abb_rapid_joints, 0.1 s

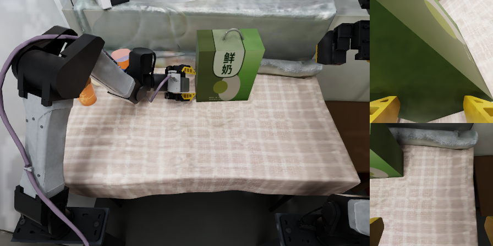R joints -2 66 79 -67 -3 -1, 280 -308 277, 59 4 -80, 3 -100 -3, 93. L joints -21 130 65 42 52 62, 428 3 48, 24 -94 -25, -74 -1 -67, 58. Camera -90 6 560, 57 3 -82, 3 -100 -1
T_ROB_R: MoveAbsJ [-2.0,65.8,79.3,-67.0,-3.4,-1.5], vmax, fine, tool0;
T_ROB_R: g_MoveTo 93.4;
T_ROB_L: MoveAbsJ [-21.4,130.2,65.3,41.8,52.4,62.5], vmax, fine, tool0;
T_ROB_L: g_MoveTo 57.7;

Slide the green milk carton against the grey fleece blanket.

T_ROB_R: g_MoveTo 94.0;
T_ROB_L: MoveAbsJ [-29.3,134.2,73.6,41.9,54.1,58.1], vmax, fine, tool0;
T_ROB_L: g_MoveTo 59.0;
